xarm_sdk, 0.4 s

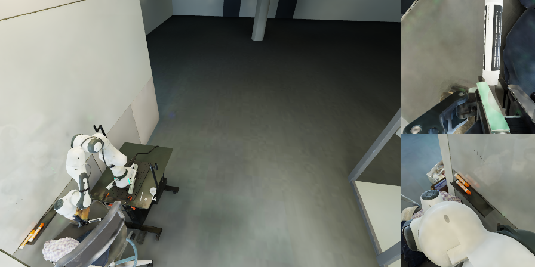R 439 -47 49, -16 10 -98, 91 40 -11, 18. Camera 980 988 1608, -74 -17 -65, -22 97 0
arm.set_servo_cartesian([439.1, -47.0, 49.4, -173.7, -9.1, 112.9])
arm.set_gripper_position(178)

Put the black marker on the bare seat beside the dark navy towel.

arm.set_servo_cartesian([410.8, -34.5, -14.6, -176.0, -8.7, 108.4])
arm.set_gripper_position(0)
